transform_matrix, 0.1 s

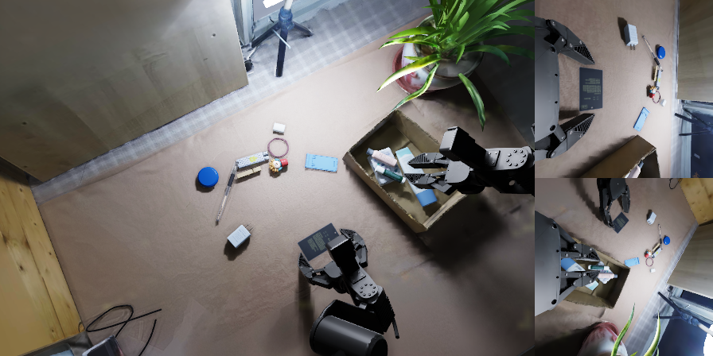R 396 -168 142, 38 32 -87, 64 -77 0, 24. L 356 71 4, 64 3 -77, 5 -100 1, 108. Camera 365 207 994, 18 -10 -98, -46 -89 0
right matrix: 0.668 0.638 0.384 0.396 0.552 -0.770 0.320 -0.168 0.500 -0.002 -0.866 0.142; gripper: 0.024
left matrix: 0.766 0.049 0.641 0.356 0.041 -0.999 0.027 0.071 0.641 0.006 -0.767 0.004; gripper: 0.108

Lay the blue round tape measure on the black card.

right matrix: 0.667 0.638 0.384 0.396 0.552 -0.770 0.320 -0.167 0.500 -0.002 -0.866 0.142; gripper: 0.025
left matrix: 0.765 0.048 0.642 0.357 0.041 -0.999 0.027 0.070 0.642 0.006 -0.766 0.005
